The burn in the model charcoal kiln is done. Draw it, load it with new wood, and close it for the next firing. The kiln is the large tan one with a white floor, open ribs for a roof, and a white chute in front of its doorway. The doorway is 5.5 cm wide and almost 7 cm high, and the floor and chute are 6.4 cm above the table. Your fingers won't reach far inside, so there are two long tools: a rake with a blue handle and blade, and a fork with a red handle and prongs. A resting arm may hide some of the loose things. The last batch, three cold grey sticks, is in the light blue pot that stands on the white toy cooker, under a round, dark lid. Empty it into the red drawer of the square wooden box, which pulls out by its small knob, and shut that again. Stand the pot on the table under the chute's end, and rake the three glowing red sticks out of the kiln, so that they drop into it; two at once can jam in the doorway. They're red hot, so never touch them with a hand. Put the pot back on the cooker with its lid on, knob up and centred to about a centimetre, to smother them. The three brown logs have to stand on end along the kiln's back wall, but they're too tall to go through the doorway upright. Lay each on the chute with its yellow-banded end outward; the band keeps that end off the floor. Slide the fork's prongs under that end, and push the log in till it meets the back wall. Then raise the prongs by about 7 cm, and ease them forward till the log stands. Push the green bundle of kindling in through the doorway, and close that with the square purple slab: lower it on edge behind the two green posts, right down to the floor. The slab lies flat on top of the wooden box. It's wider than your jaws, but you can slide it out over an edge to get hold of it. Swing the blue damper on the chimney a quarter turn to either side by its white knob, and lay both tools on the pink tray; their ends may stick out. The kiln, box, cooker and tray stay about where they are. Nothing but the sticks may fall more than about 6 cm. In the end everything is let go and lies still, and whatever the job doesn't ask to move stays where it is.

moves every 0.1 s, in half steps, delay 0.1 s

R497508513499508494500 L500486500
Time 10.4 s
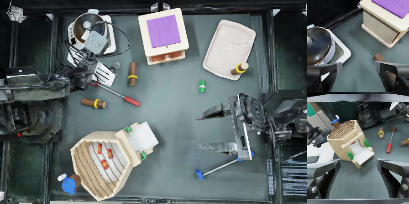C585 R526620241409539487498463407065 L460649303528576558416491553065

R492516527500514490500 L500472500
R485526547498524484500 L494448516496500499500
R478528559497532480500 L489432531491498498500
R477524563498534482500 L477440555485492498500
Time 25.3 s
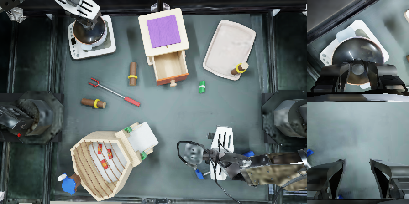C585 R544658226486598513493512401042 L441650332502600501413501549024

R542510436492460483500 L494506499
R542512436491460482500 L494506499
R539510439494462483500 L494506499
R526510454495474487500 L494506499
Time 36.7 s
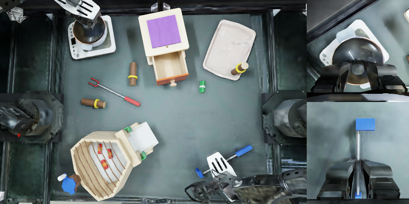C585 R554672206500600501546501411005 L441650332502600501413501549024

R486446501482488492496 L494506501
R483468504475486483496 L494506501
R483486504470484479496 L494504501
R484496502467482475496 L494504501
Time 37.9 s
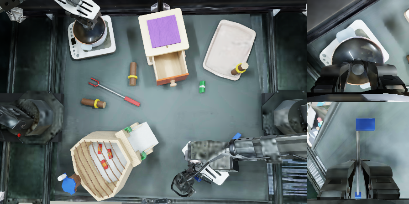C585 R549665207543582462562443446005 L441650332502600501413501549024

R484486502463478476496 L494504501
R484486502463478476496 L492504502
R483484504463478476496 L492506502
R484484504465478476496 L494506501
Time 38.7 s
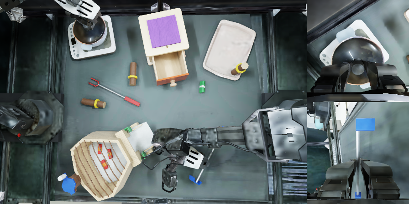C585 R545664208573550453550414486005 L441650332502600501413501549024

R496508499492498500496 L494506501
R491506498494500501496 L492506502
R491506496497500503496 L494504501
R490502494 L492506502
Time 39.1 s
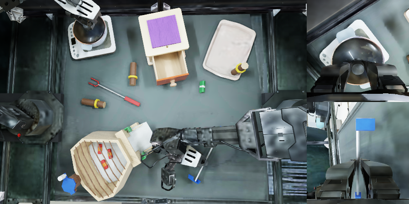C585 R544666208574549453549414488005 L441650332502600501413501549024

R493496498 L492506502
R495494497 L492506502
R498492499 L494506501
R498492499 L494504501
R496492499 L494504501
R498492499 L494504501
R496492499 L494506501
R498492499 L492506502
R498492499 L492506502
R498492499 L494506501
R498492499 L492504502
R498492499 L492504502
R498492499 L494506501
R498492499 L492506502
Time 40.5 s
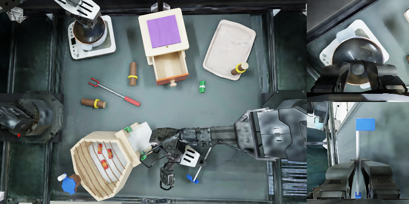C585 R543667208573549453550414488005 L441650332502600501413501549024

R498494499 L492506502
R498494500 L492506502
R498494500 L492506502
R498496500 L492504502
R500496498500500502540 L494490501
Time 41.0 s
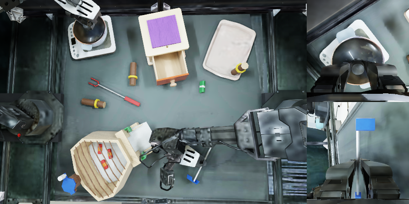C585 R543667208573549452550414488005 L441650332502600501413501549024

R498496499500500502540 L494472501
R498488499505500511540 L525464492500508500490
R493480496508500523530 L558460486503516497490
R497478495507500521517 L568464483505520495490
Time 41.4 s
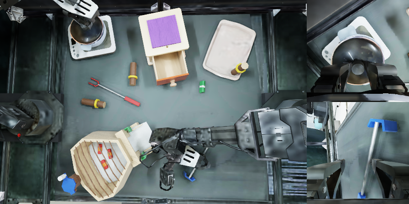C585 R542667208571552453552416487052 L440648331500600499413500550024

R502486493510500522507 L580472474504524493490
R507494494514498523500 L587478468504524493490
R507496494516498525500 L594482462504526493490
R505496497513500518500 L573482470502520493490
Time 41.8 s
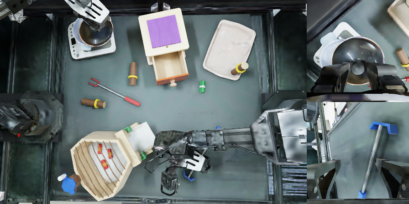C585 R541665207563564456564425482064 L450645327501600500420501560024

R505498497513500518500 L570482466502520493490
R504500499515500521500 L575480463502522491490
R502502500516500525500 L586482454502526491490
R503500497513500518500 L571482462502520493490
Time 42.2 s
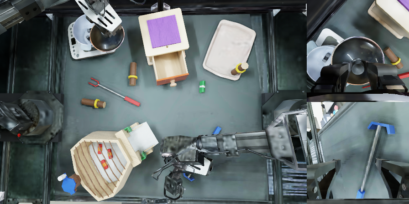C585 R541666208555574461572435477064 L460645322502600500427502568024

R503502497513500518500 L568480458502520491490
R504504499515502521500 L571482456502522491490
R502504500516502525500 L581480445504526491490
R503500497513500518500 L567482455502520491490
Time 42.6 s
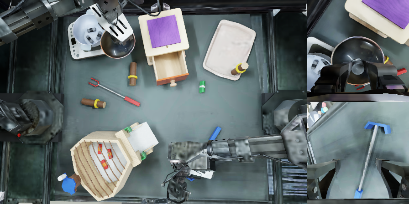C585 R541667208545583466579446472064 L470644315504600499435503576024

R504496499513500518500 L564482449502520491490
R504492499515500521500 L565480447502520491490
R504488499517500527500 L575480436502524491490
R505492497513500518500 L561480446502520491490
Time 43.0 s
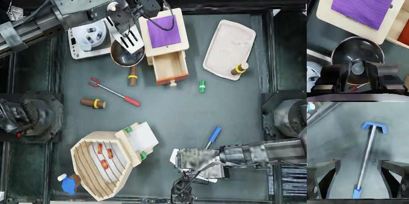C585 R540666208534590473585458468064 L478644308506600499444504583024

R506482499510500516500 L558480442500520492490
R506472501513502518500 L559480438500522492490
R504460499514502521500 L567480428501526489490
R505472497510500514500 L555480439502520491490
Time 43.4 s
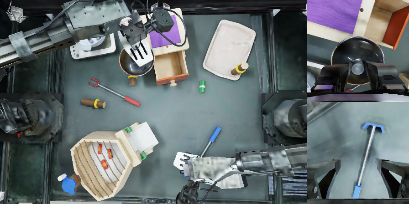C585 R540662208524595479589470465064 L486643299507600498454505589024

R517486520504504516500 L553480438500520492490
R528496545502510518500 L554480433500520492490
R529494561501514522500 L558480420500524490490
R520498549499512515500 L547480433500520492490
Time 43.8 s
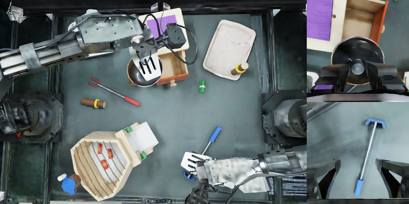C585 R543659211514597481590480462064 L493643290508600497464506593024

R525504550500512516500 L544478429500520492490
R534508555500514518500 L546478427500520490490
R541506566501516522500 L549478416500522490490
R531508550501512514500 L542478428500518490490
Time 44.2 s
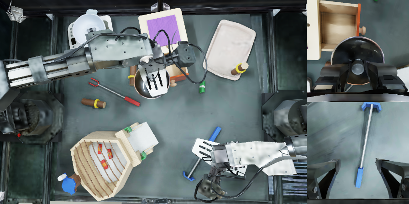C585 R547658220501598479589490456064 L498643280510599496474506596024

R530508548501512514478 L538478427498520492490
R535510551499512515478 L539478423498520490490
R540510560500516518487 L542478411498524490490
R528512545501512512500 L535478425498520490490
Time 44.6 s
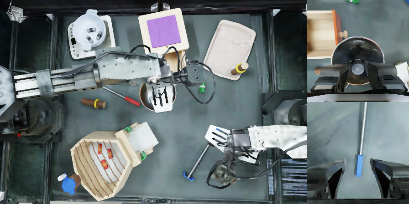C585 R552658228489597479587499450043 L503642269511599494484507598024

R519522526501508506500 L530478422498520492490
R517534512 L529478419498520492490
R515540513 L530478404498522490490
R513532511 L525478420498518492490
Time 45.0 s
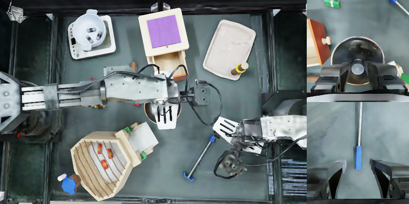C585 R555660233483596479585504447043 L507642258511599493494508599024

R510524508501504496500 L524478420498518490490
R509520504501504496500 L523478416498520490490
R509518504 L522478404498524490490
R509518504501502494500 L519478419496518493490
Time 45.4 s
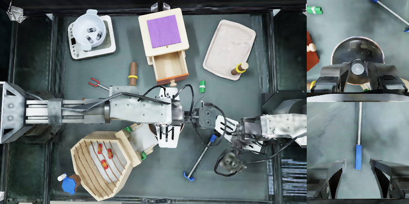C585 R555661233482596479585505447043 L509642245512599491506508599024

R509516502 L514478416496518493490
R507516504 L511478413496520491490
R507514504 L510478401496522491490
R507516504 L510476415496518491490
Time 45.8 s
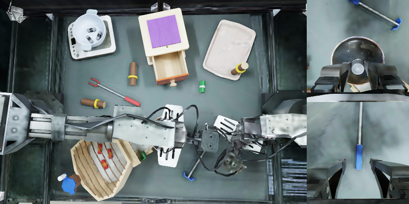C585 R555661233483596479585504447043 L510642236512599489513509599024

R507514502 L506480416496518493490
R507514504 L504484415496520493490
R507514504 L502484401498522492490
R507514502 L502482417496518493490
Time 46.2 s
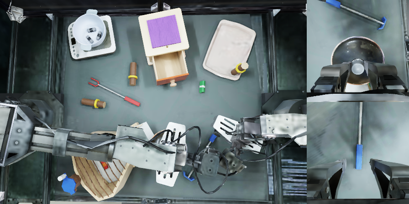C585 R555662233483596479585504447043 L510643224511599488523510597024

R505514503 L495496421499518496490
R507514504 L488512427502516500490
R507514504 L485524421504518501490
R507514502 L476532419506520501490
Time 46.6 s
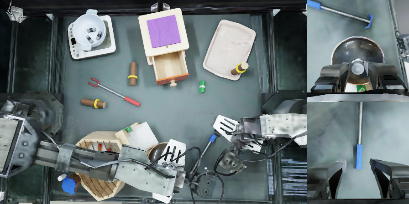C585 R555662233483596479585504447043 L508647214508599488532509594024

R505514503 L471540423509520502490
R507514504 L469544433509518504490
R507514504 L477528450505512503490
R507514504 L477524458504510501490
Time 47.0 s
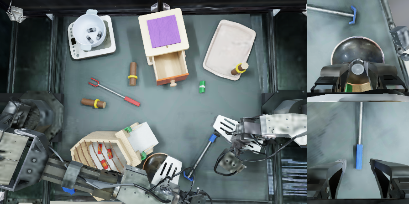C585 R556662233483596479585504447043 L504656204503600494541504591024

R507514502 L477522465506508501490
R507514502 L476524463507510502490
R505510503 L478520460505510503490
R505510503 L481512466502508501490
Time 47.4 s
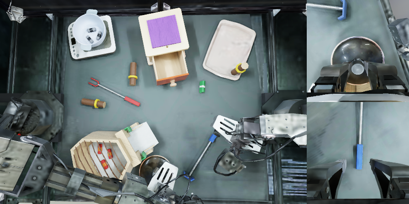C585 R556662233483596479585503447043 L500663201500600499546501589024

R505510503 L487500472
R505510503 L492500477
R505510503 L492500477
R505510503 L494504477499504496490
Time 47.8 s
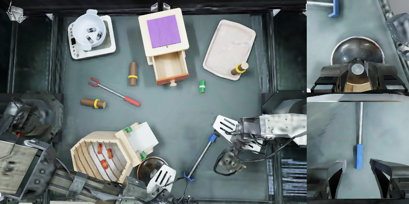C585 R556662233483596479585503447043 L498666200499600500547501588024

R505508503 L492504475
R502506501 L494502475
R502504501 L494498477
R502502500 L495492481
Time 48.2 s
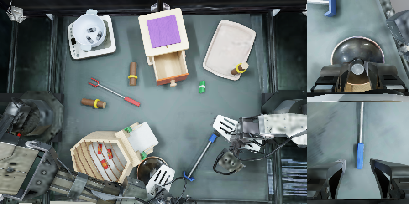C585 R556663234484597480584502447043 L498668199499600500548500588024

R504500499 L497488478
L497486478
L497486478
L497486478
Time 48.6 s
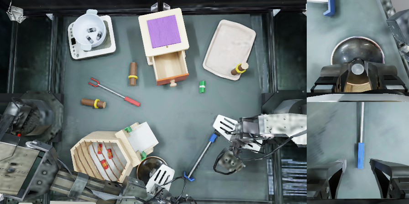C585 R557663234485597480584502447043 L498669199499600501548500588024

L497486478
L497486478
L497486478
L497486478
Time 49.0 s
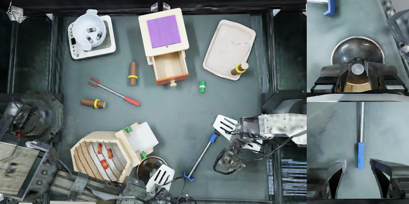C585 R557663234485597480584502446043 L498669199499600501548500588024

L498486482
L501486489
L502486493
L503486495
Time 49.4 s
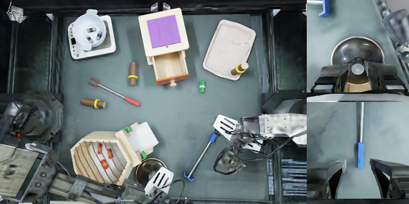C585 R557663234484597480584502446043 L497669197499600500549500587024

L503486495
L503486495
L503486495
L503486495
L503486495
L503488495
L503490495
L503492497
L503494497
L503496497
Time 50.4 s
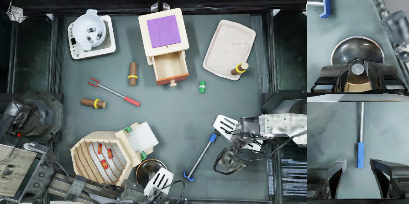C585 R557663234484597480584502446043 L497668197500600500549500587024

L503496497
L503496497
L503496497
L504496499
L502496500
L502496500
L502496500
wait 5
L502514500500500502490
L504528499
L502540501
L498550500
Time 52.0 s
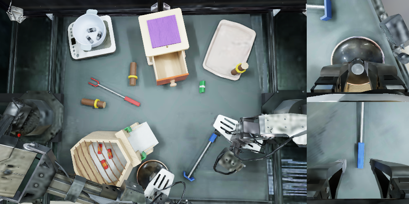C585 R557663234484597480584502446043 L498668196501600499549500587024

L497542503
L491534506503500505490
L489528507503500505490
L489528507503500505490
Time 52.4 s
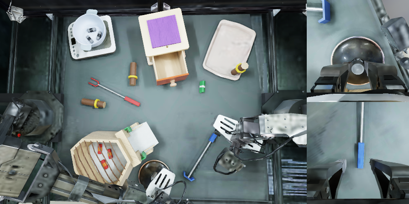C585 R557663234484597480584502446043 L499670195502600498549500587024

L489528507504500507523
L487526507504500507523
L489526507504500507519
L489524507503500505500
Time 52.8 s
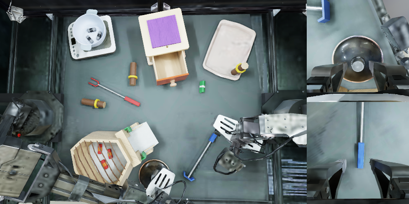C585 R557663234484597480584502446043 L499671196502600499549500587044

L491524506
L491524506
L491524506
R493510504 L493500504503500503500
R483518506500502500500 L497476503500500502500
R485536508 L504458524501498498500
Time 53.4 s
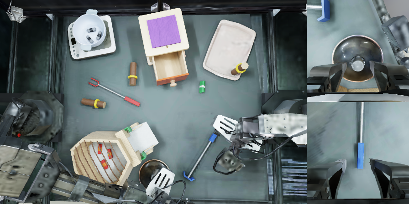C585 R556664234485597480584502446043 L498670196501600499548500588046

R487544507500502498500 L509444545501496496500
R491532506 L509462543
R499526502 L511478563501490498500
R500524502 L515486577503488495500
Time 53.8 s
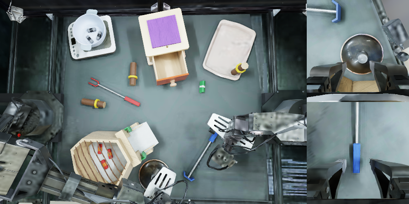C585 R554670235485597480584501445043 L500661199504600498546500589046

R504524501 L519484586502488493500
R504522501 L523482593502486491486
R504518501 L521484592502486491486
R502516501 L520484590502486491492
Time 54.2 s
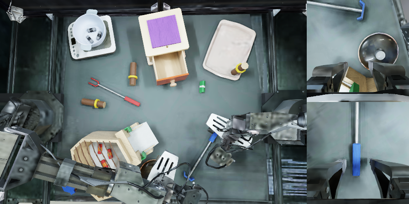C585 R554673235485597480583501445043 L504657212510599499539497592037

R502514501 L518484588502488493500
R504514501 L518484588502488493500
R504514501 L518482590502488491500
R504512501 L511494563501492496500
